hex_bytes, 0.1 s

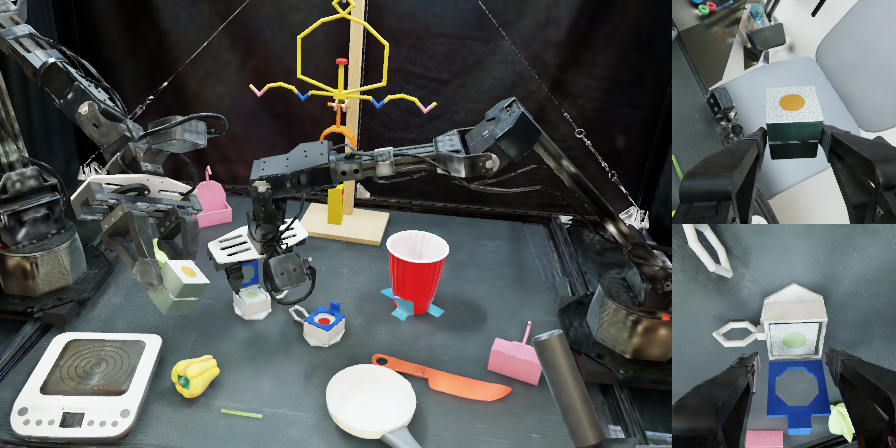R -114 571 848, -11 97 23, -85 2 -52, 49. L -160 370 554, 50 52 -70, -55 -43 -72, 36. Camera 618, 2 47 88, 100 -4 0

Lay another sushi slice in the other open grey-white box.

7CA7F976D800800800350800800800800800800FFF
